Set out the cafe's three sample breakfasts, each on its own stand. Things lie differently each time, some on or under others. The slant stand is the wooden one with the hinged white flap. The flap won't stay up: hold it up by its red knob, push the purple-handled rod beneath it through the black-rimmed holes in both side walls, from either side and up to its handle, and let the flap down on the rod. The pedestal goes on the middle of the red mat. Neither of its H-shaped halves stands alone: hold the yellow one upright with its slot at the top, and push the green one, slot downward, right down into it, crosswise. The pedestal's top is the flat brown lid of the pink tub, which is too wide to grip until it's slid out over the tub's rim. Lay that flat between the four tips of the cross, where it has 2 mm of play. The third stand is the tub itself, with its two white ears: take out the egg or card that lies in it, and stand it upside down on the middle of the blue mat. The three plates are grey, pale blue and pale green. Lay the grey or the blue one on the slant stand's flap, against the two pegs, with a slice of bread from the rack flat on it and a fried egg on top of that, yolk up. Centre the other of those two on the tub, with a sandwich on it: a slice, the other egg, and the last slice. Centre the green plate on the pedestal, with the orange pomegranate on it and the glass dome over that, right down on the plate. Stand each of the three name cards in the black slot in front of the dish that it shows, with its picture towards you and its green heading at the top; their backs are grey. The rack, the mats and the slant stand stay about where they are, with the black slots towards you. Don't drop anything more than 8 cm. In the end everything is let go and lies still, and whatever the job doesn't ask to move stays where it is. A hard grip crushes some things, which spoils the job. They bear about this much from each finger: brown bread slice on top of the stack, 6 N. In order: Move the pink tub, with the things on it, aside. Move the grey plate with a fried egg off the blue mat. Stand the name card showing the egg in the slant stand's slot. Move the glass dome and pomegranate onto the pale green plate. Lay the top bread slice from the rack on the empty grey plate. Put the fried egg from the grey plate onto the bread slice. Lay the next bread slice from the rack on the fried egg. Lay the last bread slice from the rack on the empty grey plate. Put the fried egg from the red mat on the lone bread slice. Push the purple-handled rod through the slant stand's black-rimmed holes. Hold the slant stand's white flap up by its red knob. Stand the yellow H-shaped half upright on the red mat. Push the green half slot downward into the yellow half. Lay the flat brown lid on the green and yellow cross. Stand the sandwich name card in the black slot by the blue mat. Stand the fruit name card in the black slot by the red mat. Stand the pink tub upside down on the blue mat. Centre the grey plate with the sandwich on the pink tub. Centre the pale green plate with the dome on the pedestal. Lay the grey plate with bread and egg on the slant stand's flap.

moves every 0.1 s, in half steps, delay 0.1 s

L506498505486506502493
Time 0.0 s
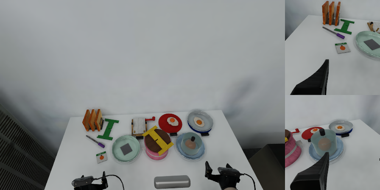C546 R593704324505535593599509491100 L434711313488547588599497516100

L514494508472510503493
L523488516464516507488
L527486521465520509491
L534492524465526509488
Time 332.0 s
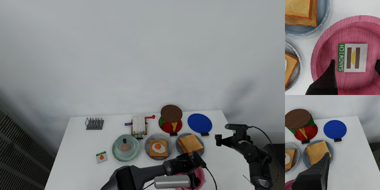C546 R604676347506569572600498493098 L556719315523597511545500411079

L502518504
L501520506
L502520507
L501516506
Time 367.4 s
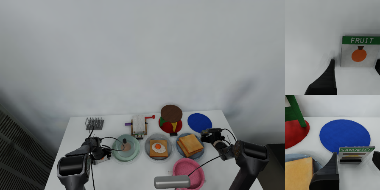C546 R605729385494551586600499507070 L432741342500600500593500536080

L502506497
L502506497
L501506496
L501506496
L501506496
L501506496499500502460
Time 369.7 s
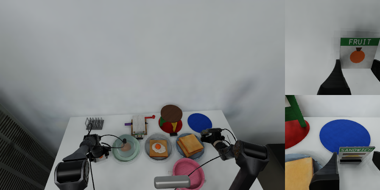C546 R605729385494551586600499507070 L433733342500600500594500535061

L499496502
hold
hold
hold
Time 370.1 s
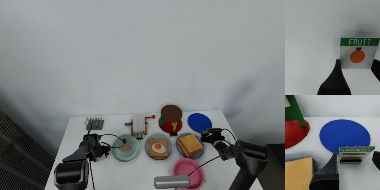C546 R605729385494551586600499507070 L433732342499600500594500535061

hold
L512474504513506500490
L524446508527510501490
L522448507526510500490
L530446511530514498490
L536442516534518499490
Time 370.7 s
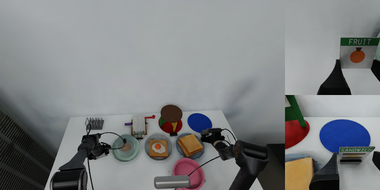C546 R605729385494551586600499507070 L435724343499599511595498532061

L531458512527516498490
L536456516530518498490
L542452518532520497490
L554442522540524498490
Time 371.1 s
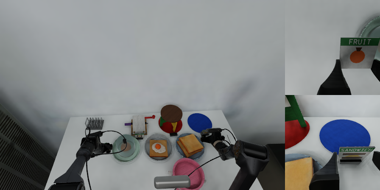C546 R605729385494551586600499507070 L439716345501596527597493523061

L560440527541528496490
L565444528541530496490
L567444527541530496490
L571448530540530498490
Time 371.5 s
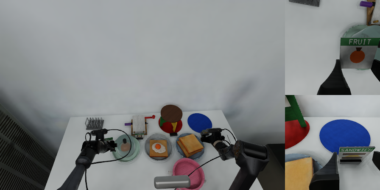C546 R605729385494551586600499507070 L448706349507588546599489506061

L575450531538530497490
L554466525527522498490
R500484487 L556468523527522498490
R501468473 L563464526530524498490
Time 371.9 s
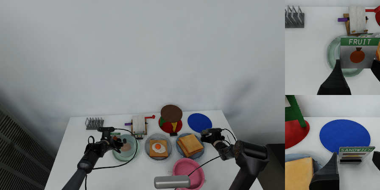C546 R605729385494551586600499507070 L459699353516579559599488488061

R501468473 L554468522525520497490
R499460469 L559466526525520497490
R496452466498498499500 L566466529527522498490
R495456468 L560468527527520498490
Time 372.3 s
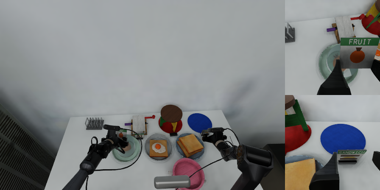C546 R605722383495549587600498507070 L468694356525571566596490475061

R487448477502500497500 L564470532527518498490
R478438486504504498500 L567474535526518500490
R473430489506504499500 L573474537526518500490
R466426491503506502500 L579474539527518501490
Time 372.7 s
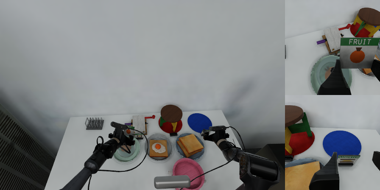C546 R603711381496545589600496507070 L478690360533562571593493463061

R463428492501508506500 L582474538530518501490
R464428494499508507500 L582474538530518501490
R458426498497510513506 L583476540530516501490
R454428497494512518506 L585478541530514501490
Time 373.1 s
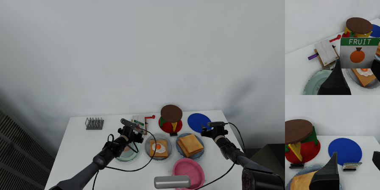C546 R597699380497544590600497504071 L491687365541552575588500452061

R451432497491512521500 L585480541530512503490
R452440496489512524500 L586482539530510503490
R452446496486512525500 L583484540530506503490
R451450495485512526500 L580486540529506502490
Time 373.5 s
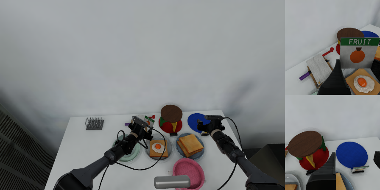C546 R589688381498547588600508499075 L506684371547542578583509445061

R454458494482512526500 L580490540530504503490
R457464494480512525500 L582494538530502503490
R459468494479512524500 L583496540530500503490
R461474495479510524500 L582498538529498505490
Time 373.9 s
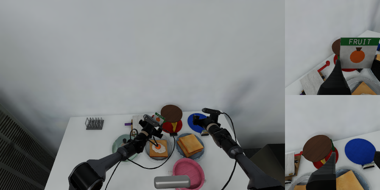C546 R581681381496554584597521491075 L520684376550531581580519443061

R462480496477510523500 L579502539530494503490
R461488498474510523500 L577504538530494503490
R461492498473510522500 L576510536530492503490
R462494496472510519500 L576516536530490503490
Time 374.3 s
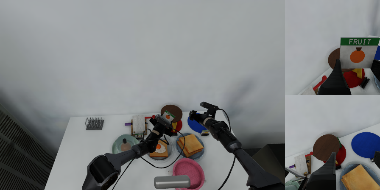C546 R575676382493561579593532484075 L535685382550520585579530447061

R464496497472508519500 L574518535530488503490
R464500497474508517500 L565526530528486504490
R470502497475508516500 L553530526523486503490
R472504496477506513500 L541530522519488502490
